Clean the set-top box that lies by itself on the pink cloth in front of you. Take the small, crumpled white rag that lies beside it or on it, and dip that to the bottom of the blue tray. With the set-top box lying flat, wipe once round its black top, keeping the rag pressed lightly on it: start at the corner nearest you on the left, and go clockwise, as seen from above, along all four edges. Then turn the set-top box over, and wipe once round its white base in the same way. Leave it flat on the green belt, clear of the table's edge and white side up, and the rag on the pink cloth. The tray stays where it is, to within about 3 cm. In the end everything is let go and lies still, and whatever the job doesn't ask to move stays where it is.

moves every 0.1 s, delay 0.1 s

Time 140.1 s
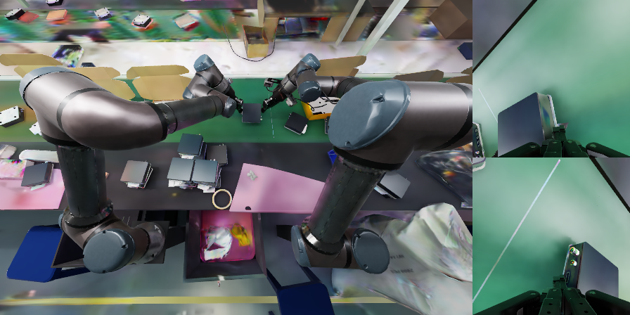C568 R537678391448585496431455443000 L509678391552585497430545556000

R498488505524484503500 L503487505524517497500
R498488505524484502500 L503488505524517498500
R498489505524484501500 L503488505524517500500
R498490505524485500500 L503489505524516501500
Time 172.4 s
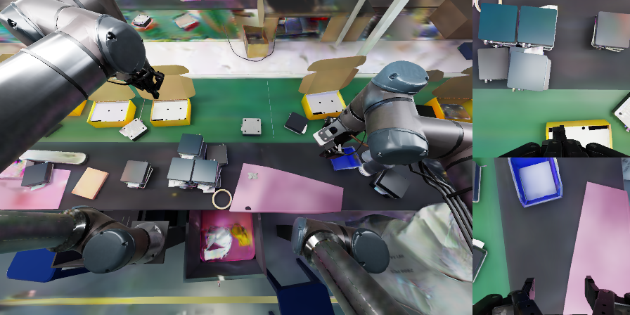C568 R582636313500600500489500401060 L428614357501600500400501501000

R501498501
hold
hold
hold
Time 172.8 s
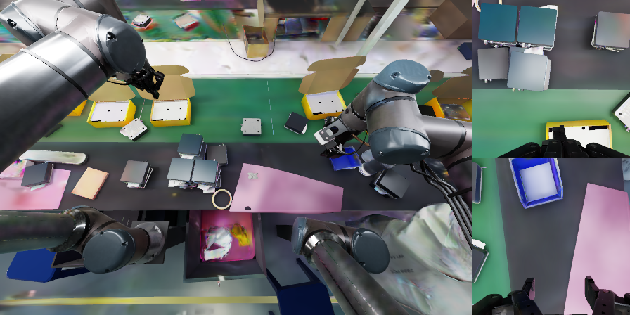C568 R582635313500600500489500401060 L428614357501600500400501501000

hold
hold
hold
hold
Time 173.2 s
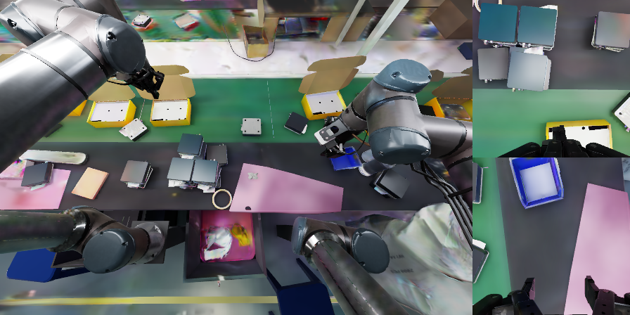C568 R582635313500600500489500401060 L428614357501600500400501501000

hold
hold
hold
hold
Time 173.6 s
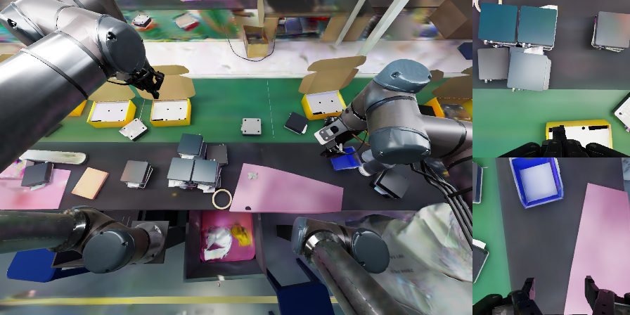C568 R582635313500600500489500401060 L428614357501600500400501501000

hold
hold
hold
hold
